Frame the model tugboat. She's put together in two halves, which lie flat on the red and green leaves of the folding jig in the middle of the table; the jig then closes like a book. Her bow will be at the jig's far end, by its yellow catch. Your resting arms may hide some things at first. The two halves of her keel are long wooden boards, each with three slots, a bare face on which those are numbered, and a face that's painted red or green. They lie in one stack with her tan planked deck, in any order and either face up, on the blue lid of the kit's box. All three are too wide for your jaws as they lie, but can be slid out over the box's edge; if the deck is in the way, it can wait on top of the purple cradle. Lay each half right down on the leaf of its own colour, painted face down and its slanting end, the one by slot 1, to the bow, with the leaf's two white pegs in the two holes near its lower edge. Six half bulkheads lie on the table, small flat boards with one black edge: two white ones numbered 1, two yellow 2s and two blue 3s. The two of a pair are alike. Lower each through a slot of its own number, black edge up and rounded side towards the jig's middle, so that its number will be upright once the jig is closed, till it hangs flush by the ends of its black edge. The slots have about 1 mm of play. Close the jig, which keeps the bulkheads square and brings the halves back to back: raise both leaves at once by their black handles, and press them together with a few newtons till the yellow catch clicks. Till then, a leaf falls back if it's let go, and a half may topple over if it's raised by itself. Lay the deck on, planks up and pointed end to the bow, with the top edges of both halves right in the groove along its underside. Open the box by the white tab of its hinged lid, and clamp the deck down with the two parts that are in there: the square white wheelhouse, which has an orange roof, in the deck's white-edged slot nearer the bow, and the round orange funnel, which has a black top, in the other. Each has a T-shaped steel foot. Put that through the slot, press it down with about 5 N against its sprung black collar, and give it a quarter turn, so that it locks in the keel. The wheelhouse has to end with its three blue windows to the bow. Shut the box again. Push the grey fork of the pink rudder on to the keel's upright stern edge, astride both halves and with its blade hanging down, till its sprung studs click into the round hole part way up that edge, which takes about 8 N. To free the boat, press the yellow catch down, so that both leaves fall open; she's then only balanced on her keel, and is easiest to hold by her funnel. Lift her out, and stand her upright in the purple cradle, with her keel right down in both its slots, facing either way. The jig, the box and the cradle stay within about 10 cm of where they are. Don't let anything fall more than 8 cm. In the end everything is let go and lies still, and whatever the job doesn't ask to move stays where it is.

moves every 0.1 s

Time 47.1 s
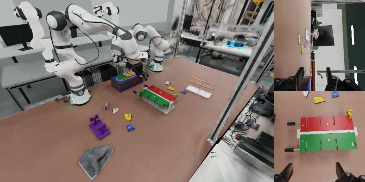C535 R511620463528592526567500426084e384522482 L510660603584498445498400501047e506563622

R521482485507497494500 L512505489501504502500
R514485494505497495500 L506505492501505502500
R510486500504497495500 L504505494501505502500
R506487504503498496500 L504505494501505502500
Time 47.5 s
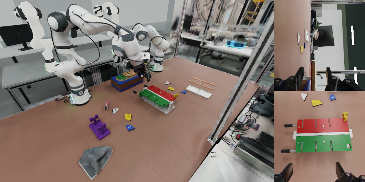C535 R515619459530591528568500427084e387522479 L511660602583498445498400501047e507562621

R504488505503498496500 L504506495501505502500
R504488505503498496500 L504505496501504501500
R504488505503498496500 L503503498
R503489504503499497500 L502501499
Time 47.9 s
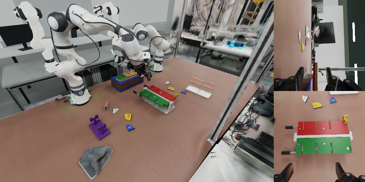C535 R516617460531590530569500428084e387522479 L512661601581499441499400500047e508562621

R501492502
R499495501
R498498501
R497499502
